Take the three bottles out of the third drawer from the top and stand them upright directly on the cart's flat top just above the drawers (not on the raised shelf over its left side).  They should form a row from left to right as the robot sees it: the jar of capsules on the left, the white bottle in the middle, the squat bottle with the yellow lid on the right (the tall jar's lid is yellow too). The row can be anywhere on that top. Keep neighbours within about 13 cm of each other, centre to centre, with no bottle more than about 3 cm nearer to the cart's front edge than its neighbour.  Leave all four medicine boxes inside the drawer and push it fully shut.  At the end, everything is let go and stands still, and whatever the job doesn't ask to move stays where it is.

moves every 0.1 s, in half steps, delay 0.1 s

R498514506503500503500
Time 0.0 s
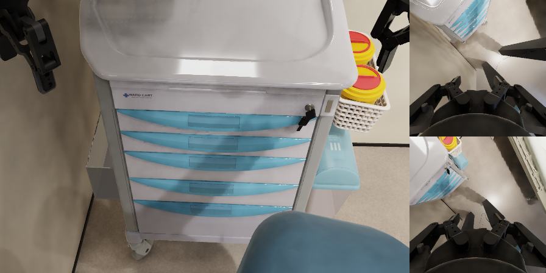C549 R570608362499600499574500433085 L446607364500600496572498431085

R493528512505502504500
R486562525514504509500
R480586535518504513500
R474618546525504520492
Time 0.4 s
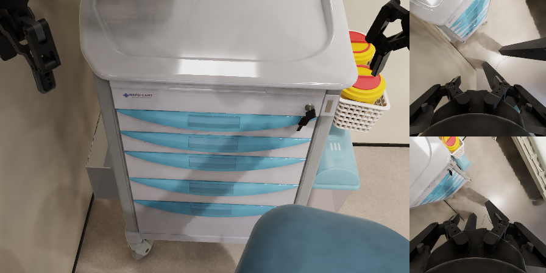C549 R569614365495600504573507432085 L446607364500600497572498431085

R469628553524506522492
R464638555526506523490
R460636555528506523500
R458636555528506523493
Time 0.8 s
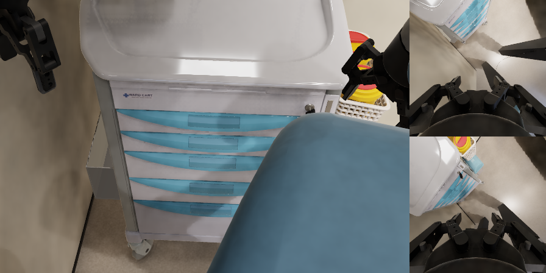C549 R564636375483596521569527433075 L446607364500600497572498431085

R455634556527508525500
R452634554527508525493
R448632553528506523500
R444632552528506523493
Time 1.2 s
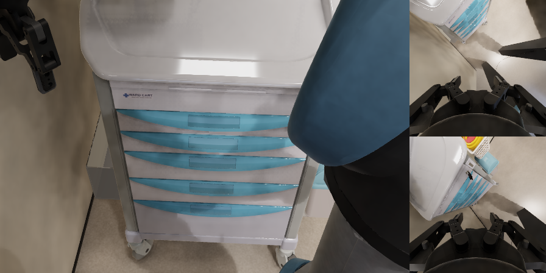C549 R556659386471587540561549437068 L446607364500600497572498431085

R442630553526506523500
R437628553527506525500
R435626553525506524500
R431624553527506525500
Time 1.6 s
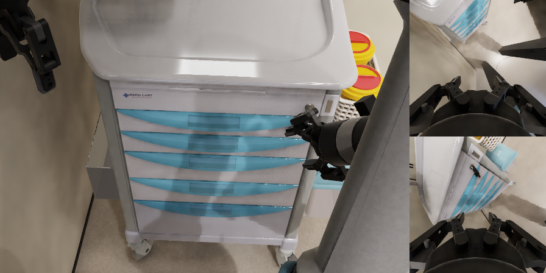C549 R546682397462574556550567446062 L446607364500600497572498431085

R430622555527506525500
R426620553528506523500
R426618553528506523500
R422616554528506523500
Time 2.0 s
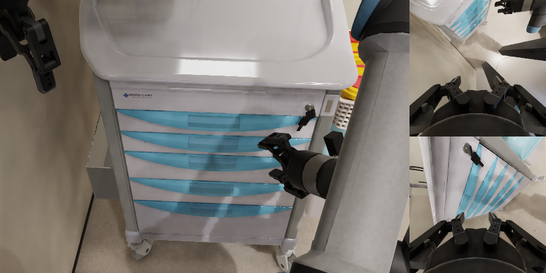C549 R534703408455556569538582458062 L446607364500600497572498431085

R419616555527506525500
R416612554526506523500
R416612554526506523500
R414610553526506523500
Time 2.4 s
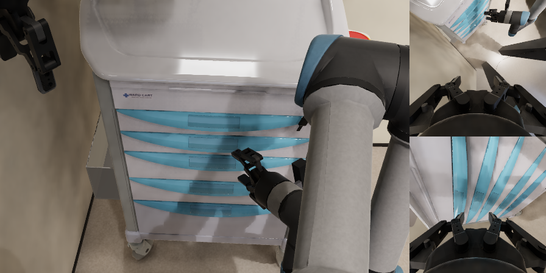C549 R520723418451536580524593473062 L446607364500600497572498431085

R414610553526506523500
R415604549526506523500
R420600547525506520500
R432584539521504519500
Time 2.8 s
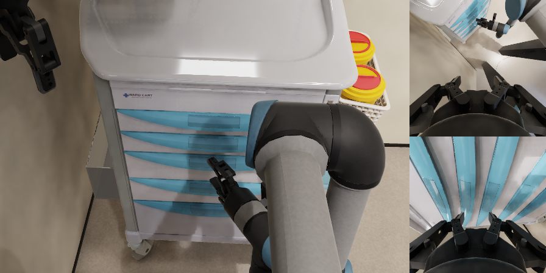C549 R505742429451514586510599489062 L446607364500600497572498431085

R444572530516504515500
R461550519509502510500
R472540513506502507500
R486522503
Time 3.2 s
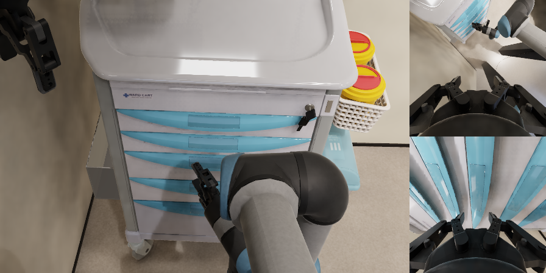C549 R496753435452501588501600499062 L446607364500600497572498431085

R494514500
R498506495
R499504497
R500504496
R500504496
R500504496
R499504497
R499504497
R499504497
R499504497
R499504497
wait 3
R498498512
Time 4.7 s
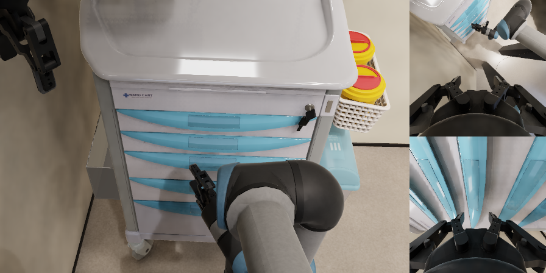C549 R495755435452500588500600500062 L446607364500600497572498431085

R493494525
R493492536
R495490541
R500490540
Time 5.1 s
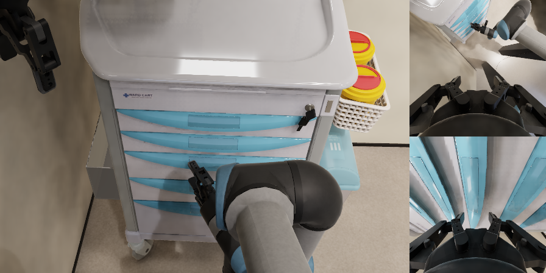C549 R494755439452501588500600499062 L446607364500600497572498431085

R500492539
R502494524502500501487
R502496511502500501487
R501498503500500500483
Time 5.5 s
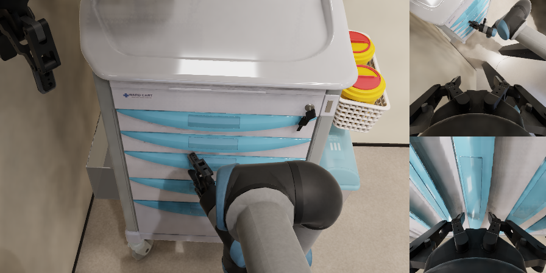C549 R493754444452500588500600500055 L446607364500600497572498431085

R501498503500500500494
R501498503500500500495
R503496497
R504496501500500500494
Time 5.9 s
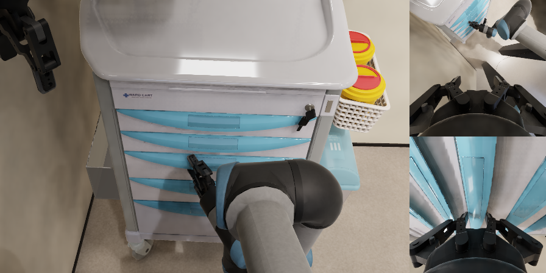C549 R494754444452500588500600500043 L446607364500600497572498431085

R504494495500500500494
R503494499500500500495
R503494499
R501494492502500501462
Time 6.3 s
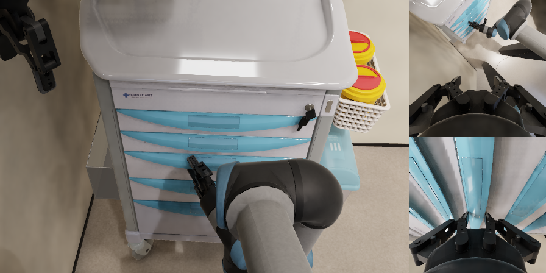C549 R494754442452501588500600499038 L446607364500600497572498431085

R500492487503500499463
R500492466503500499465
R500500500500500500500
R500500500500500500504
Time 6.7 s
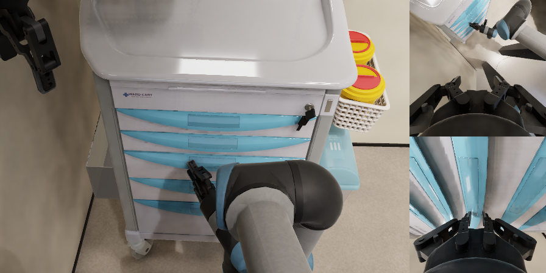C549 R494755441452502588500600498027 L446607364500600497572498431085

hold
R500498500500500500506
R500494504
R500494504
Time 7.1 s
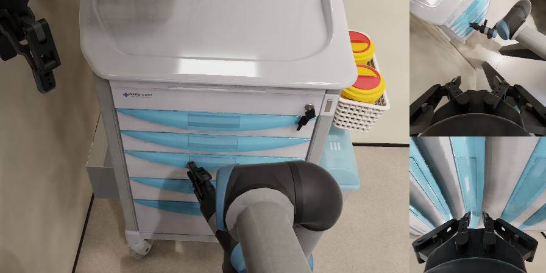C549 R494756440452502588500600498031 L446607364500600497572498431085

R501494503
R500494504
R500494504
R500494504
R500494504
R500494504
R500492504500500500527
R499490502500500500527
R500488504504500500525
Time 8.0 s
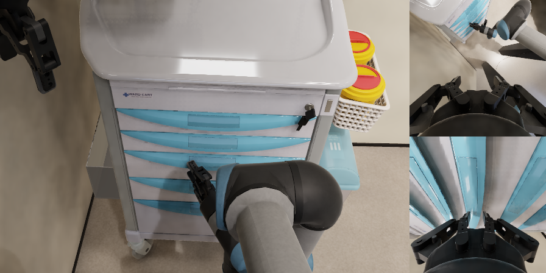C549 R494756440452502588500600498040 L446607364500600497572498431085

R500486506506500500512
R501488515
R501496520
R501496526
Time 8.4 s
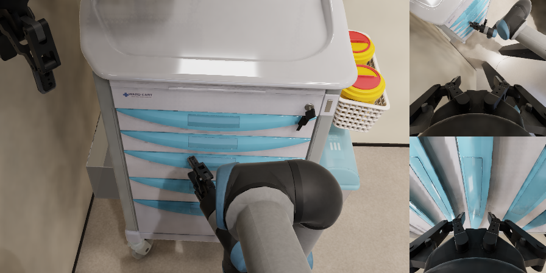C549 R494754442452500588500600500058 L446607364500600497572498431085

R503498527
R503500516500500500491
R502500507500500500491
R501502498500500500486
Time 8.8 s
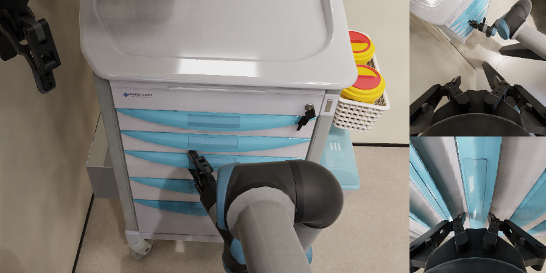C549 R494753446452499588500600501053 L446607364500600497572498431085

R501502498500502500494
R500502500500500500495
hold
hold
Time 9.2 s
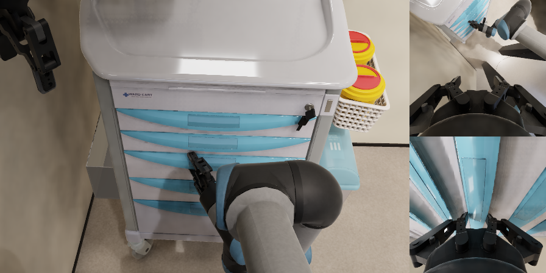C549 R494753446452500588500600500043 L446607364500600497572498431085

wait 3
R501502498
R501502496500502500495
R501502496500502500495
R502500494500500500495
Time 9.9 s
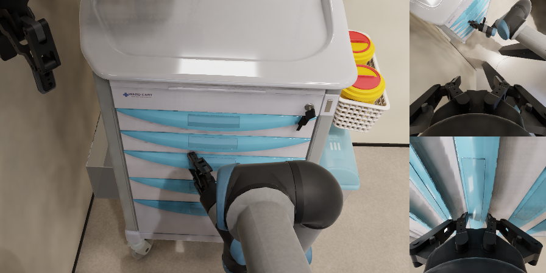C549 R494753445452500588500600500042 L446607364500600497572498431085

R500500494
R501500492500500500460
R501500492500502500460
R500500489500500500460
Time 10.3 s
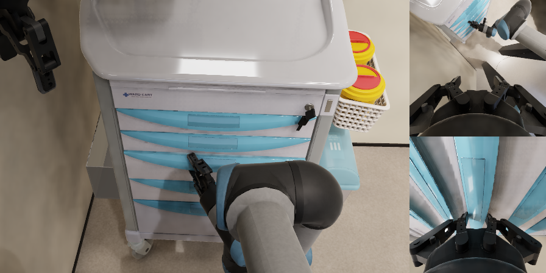C549 R493753444452499588500600501041 L446607364500600497572498431085

R500500489
R500500494
hold
hold
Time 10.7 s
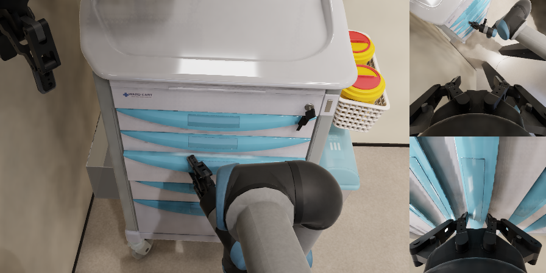C549 R493753443452499588499600501040 L446607364500600497572498431085

hold
R501500492
R500500483
R500500461
R500500449
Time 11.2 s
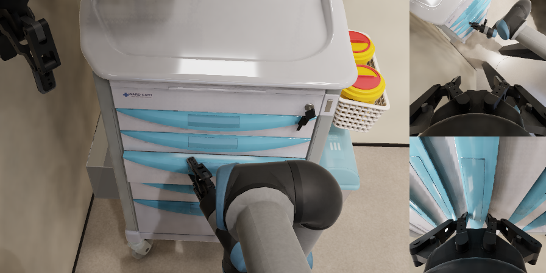C549 R493753440452499588499600501040 L446607364500600497572498431085

R499500423
R498500408
R499500390
R498500386
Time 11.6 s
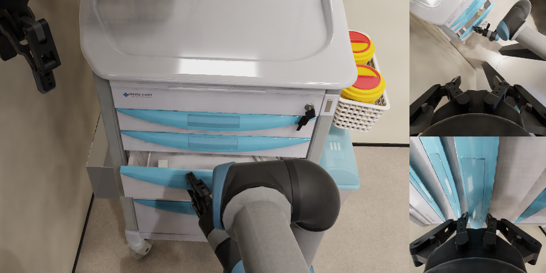C549 R493753426452499588499600501040 L446607364500600497572498431085

R499500384
R499500382
R498500386
R499500390
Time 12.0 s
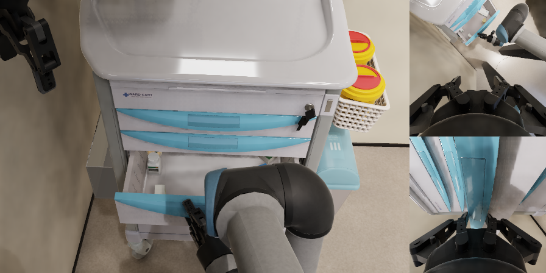C549 R492753405452499588499600501040 L446607364500600497572498431085

R500500404
R500500415
R500502432
R500502442
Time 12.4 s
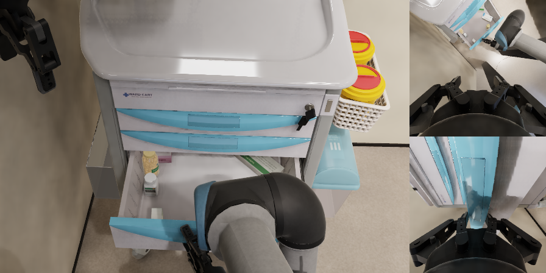C549 R492753389452499588499600501040 L446607364500600497572498431085

R501502458
R501502468
R500502483
R502502490
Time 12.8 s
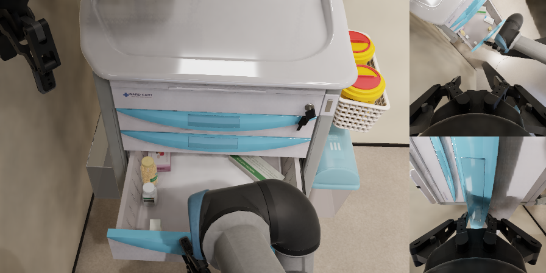C549 R492753382452499588499600501040 L446607364500600497572498431085

R502502494
R501502496
R501502496
R501502496
R501502496
R501502496
R500502487 L502514507500502500500
R501502479 L504528512500506500500
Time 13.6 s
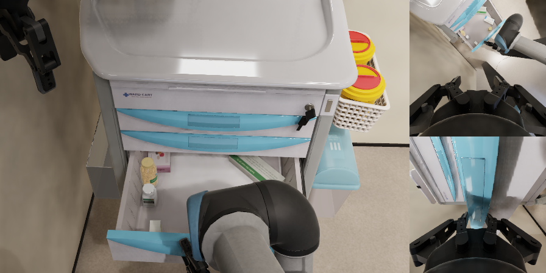C549 R492753382452499588499600501040 L446607364500600497572498431085

R499502457 L508564529500512500500
R498502442 L511588538500516500500
R498502425 L514618552500520500493
R498502420 L517628558503522499493
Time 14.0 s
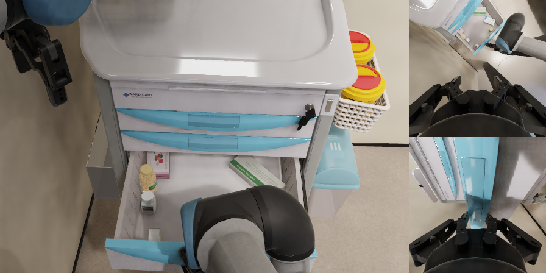C549 R491753375452499588499600501040 L448619369499600496567498426085

R498502426 L518636560503524499490
R500502438 L518636560503524499500
R499502457 L518638560500526500494
R499502468 L517638562500526500500
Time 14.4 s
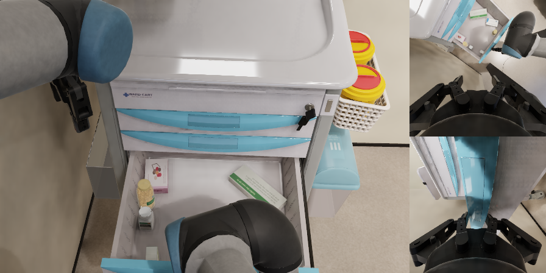C549 R491753363452499588499600501040 L451643380500600498555498417075

R500502483 L518638560500526500494
R500502489 L516636559500524500500
R500502494 L516638559500524500493
R500502494 L515638561502524501500
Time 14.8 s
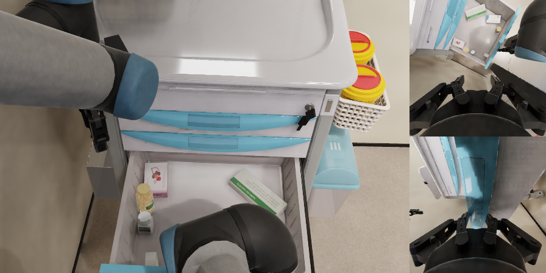C549 R491753360452499588499600501040 L455668390500600498541498409068

R500502496 L519638563503524499493
L519636563503524499500
L519636563501524498494
L517636562500526500500
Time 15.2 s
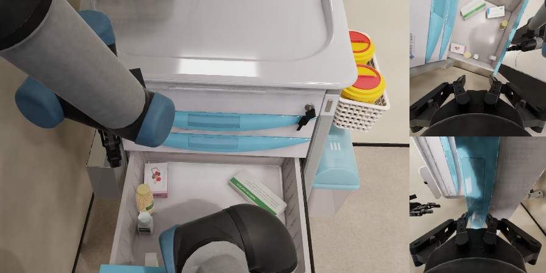C549 R491753360452499588499600501040 L458692401500600499527499404061

L515638561500526500495
L515638561502526501500
L513634556503522499500
L512630554503522499500
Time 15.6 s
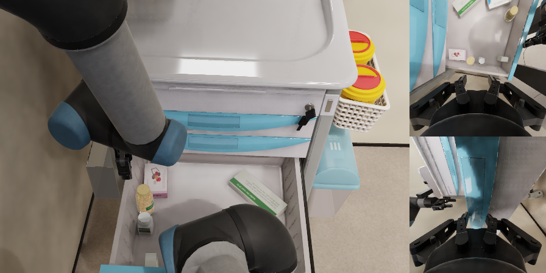C549 R491753360452499588499600501040 L461717411499600499511499401056

L509610544501518498500
L507594537500516500500
L505562526500510500500
L503546520502508501500
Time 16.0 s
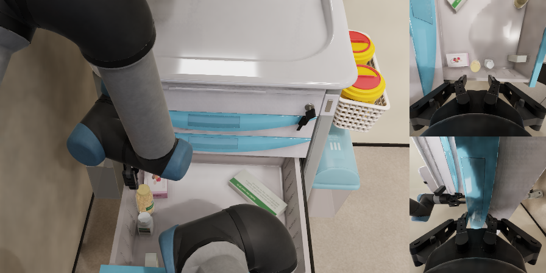C549 R491753360452499588499600501040 L462736418500600499500499400056

L500520511
L500510506
hold
L500500504
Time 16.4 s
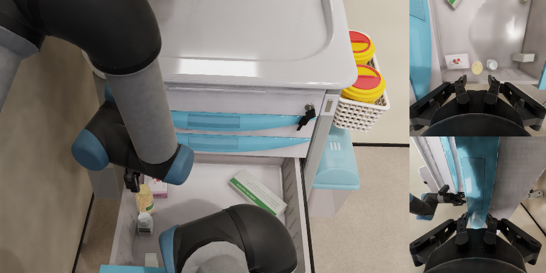C549 R491753360452499588499600501040 L463741420500600499497499400056

L500500504
L500500504
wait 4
L506506500
L513512499
L517530500
L517544500
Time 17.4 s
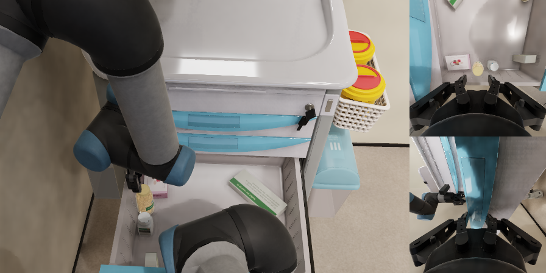C549 R491753360452499588499600501040 L464742420500600500497500400056

L513548500
L507542498
L503530499
L503526499
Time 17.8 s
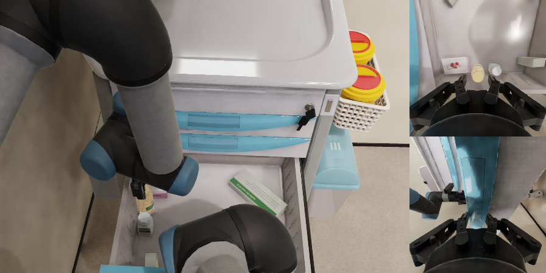C549 R491753360452499588499600501040 L465750420500600500497500400056

L503514499500500500493
L503510499500500500493
L502502501500500500488
L503502499500500500494
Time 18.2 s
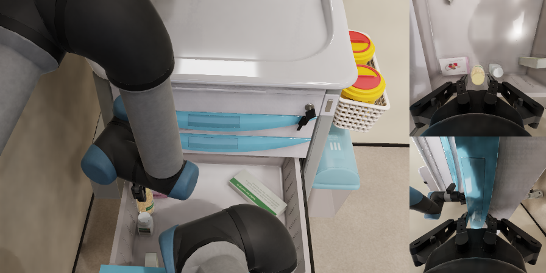C549 R491753360452499588499600501040 L465752420500600500497500400049

L503500499500500500495
L503498499
L501496498500500500460
L501494498500500500460
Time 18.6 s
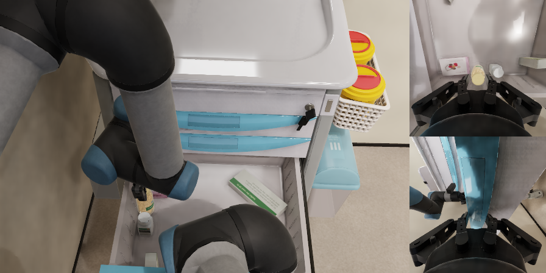C549 R491753360452499588499600501040 L465752420500600500497500400044

L501492498500500500460
L502490501500500500470
L502492501500500500470
L502494501500500500470
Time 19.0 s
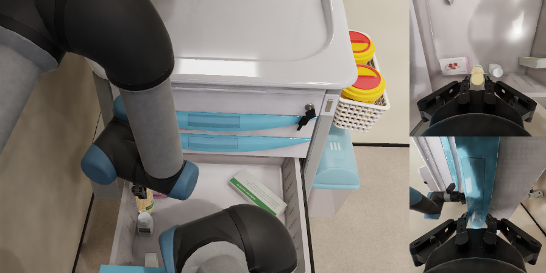C549 R491753360452499588499600501040 L465752420500600500497500400030

L502494501
L502494501
L502496501
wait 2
L500482500
L500468500
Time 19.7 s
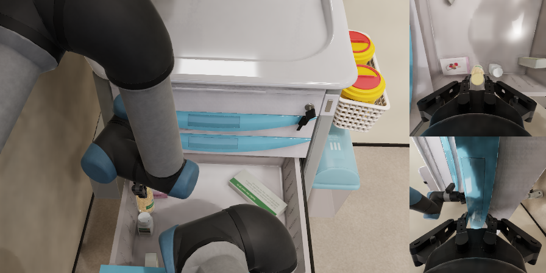C549 R491753360452499588499600501040 L466751420500600500497500400030

L500428500
L500402500
R501502509 L511368498
R501502520 L521358495
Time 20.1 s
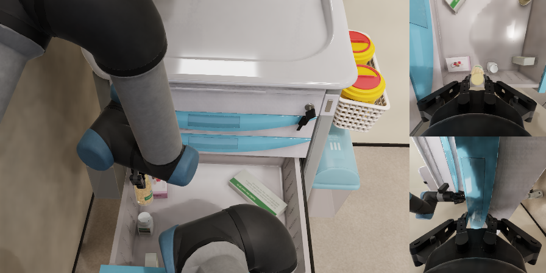C549 R491753360452499588499600501040 L466738420500600500497500400030

R502502541 L539350493
R503502561 L548354490
R502502569 L555356489
R502502567 L554356486
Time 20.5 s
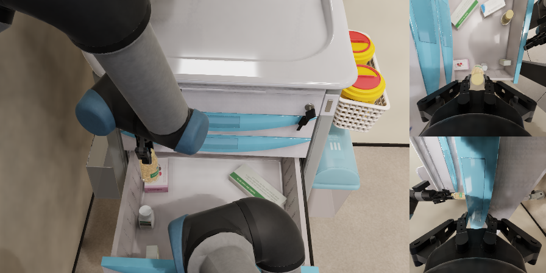C549 R491753366452499588499600501040 L472712419500600500497500400030

R503502550 L554356488
R502502539 L554358488
R500502522 L555358489
R500502517 L555356489
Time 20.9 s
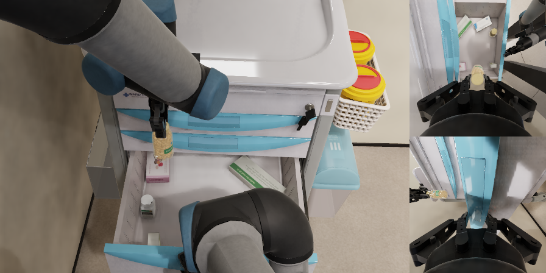C549 R491753373452499588500600501040 L482686417499600500497500400030

R500502511 L559356501
R500502511 L562358511
R501502509 L567374544
R501502509 L568386568
